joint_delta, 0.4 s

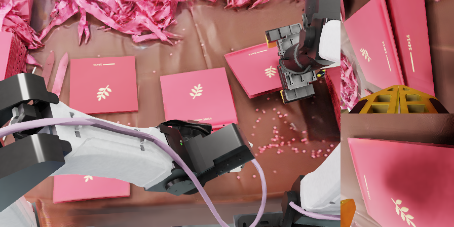R joints -11 91 44 -19 -10 69, 333 -262 40, 43 10 -90, -88 -19 -44, 93. L joints -74 98 45 -13 -38 36, 190 -63 43, 68 -13 -72, -70 15 -69, 0. Camera -126 -6 724, 47 -3 -88, -7 -100 -1

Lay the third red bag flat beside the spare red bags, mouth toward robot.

R511467524335530278501 L500500500500500501500
